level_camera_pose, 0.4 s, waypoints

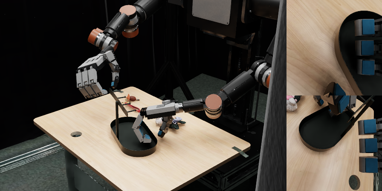R -147 730 1631, 41 89 -20, 77 -22 60, 31, tips -100 -65 136, -97 -108 134, -72 -125 131, -45 -139 126. L 47 895 1516, 7 96 -27, -90 -6 -44, 31, tips -101 66 135, -97 111 133, -68 124 130, -40 134 122. Camera 917, 0 42 91, 100 0 0
R463683658541589480577478560031t500500500i500500500m500500500r500500500 L512724629507596473410494456031t500500500i500500500m500500500r500500500

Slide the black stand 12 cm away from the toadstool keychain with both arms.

R464685657541589480577478560032 L512725629507596473410494456033
